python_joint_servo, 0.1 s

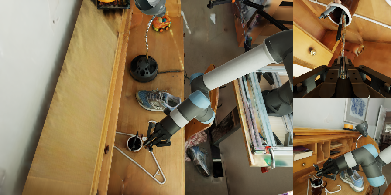R joints -175 -55 107 -197 -61 -228, 695 317 199, 67 54 -50, -74 52 -43, 6. Camera 690 519 1049, 3 -44 -90, -100 -7 1
arm.servo_j([-3.050, -0.959, 1.863, -3.438, -1.071, -3.981])
arm.gripper.move(0.006)

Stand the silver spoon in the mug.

arm.servo_j([-3.064, -0.910, 1.855, -3.476, -1.060, -3.990])
arm.gripper.move(0.000)
